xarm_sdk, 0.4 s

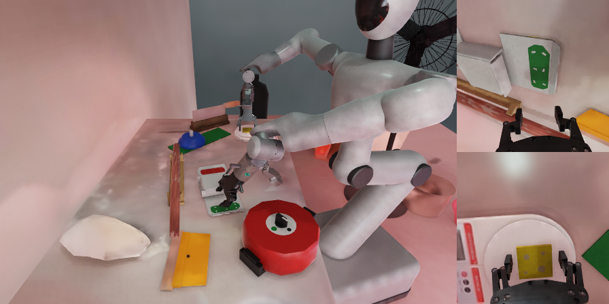R 292 -438 47, 9 25 -97, 94 -35 0, 70. L 582 87 82, 35 -40 -85, 7 91 -41, 49. Camera 762 745 646, -25 -82 -51, -95 30 -1
right.set_servo_cartesian([292.1, -437.6, 46.8, -179.8, -15.2, 69.6])
right.set_gripper_position(841)
left.set_servo_cartesian([581.9, 87.5, 81.9, -154.4, 20.2, -175.1])
left.set_gripper_position(593)

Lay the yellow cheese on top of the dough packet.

right.set_servo_cartesian([291.1, -438.1, 42.3, -179.4, -14.8, 69.6])
right.set_gripper_position(519)
left.set_servo_cartesian([582.0, 87.5, 81.9, -154.4, 20.2, -175.2])
left.set_gripper_position(585)
